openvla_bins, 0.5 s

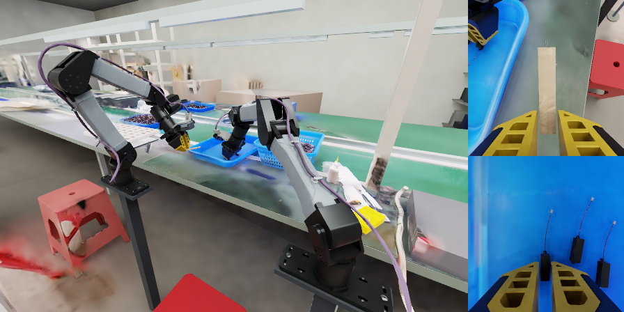R -30 2 922, -36 66 66, 56 -42 72, 8. L -197 -34 814, 57 80 16, -29 38 -88, 15. Camera 397, 0 -91 -40

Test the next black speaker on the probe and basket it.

123 70 97 148 127 137 10 128 128 128 128 128 128 0
